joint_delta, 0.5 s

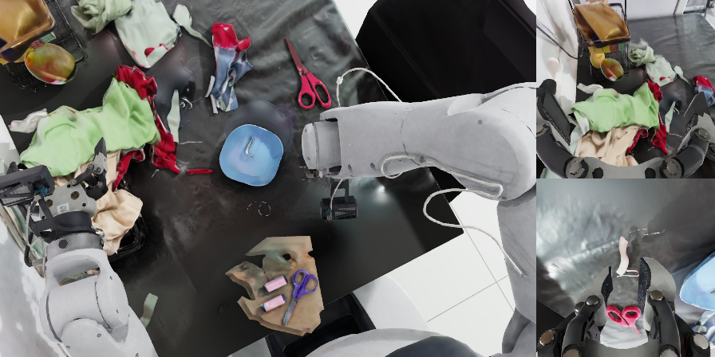R joints 32 -84 -70 -96 -71 -27 -8, 380 -150 43, 0 0 -100, 35 94 0, 27. L joints 71 -82 -92 -118 74 -5 -52, 557 238 320, 95 -16 -26, -16 -99 1, 121. Camera 302 11 1107, 9 -5 -99, -45 -89 0

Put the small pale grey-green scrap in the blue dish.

R452495493530494515514497
